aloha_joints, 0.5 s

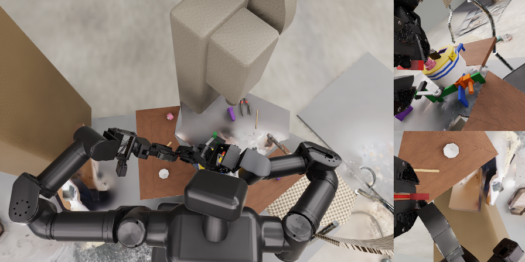R joints 114 -141 -97 -148 17 40 48, 279 132 240, 17 74 -65, 40 55 73, 9. L joints 68 87 69 -128 -72 -56 25, 277 160 244, 0 -84 -55, 59 45 -67, 29. Camera 20 58 1302, 32 1 -95, 6 -100 1
[1.183, 1.524, 1.202, -2.242, -1.254, -0.973, 0.429, 0.36, 1.984, -2.466, -1.690, -2.575, 0.305, 0.696, 0.835, 0.11]

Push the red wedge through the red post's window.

[1.130, 1.465, 1.256, -2.204, -1.306, -1.092, 0.537, 0.36, 1.984, -2.466, -1.691, -2.575, 0.305, 0.697, 0.835, 0.00]
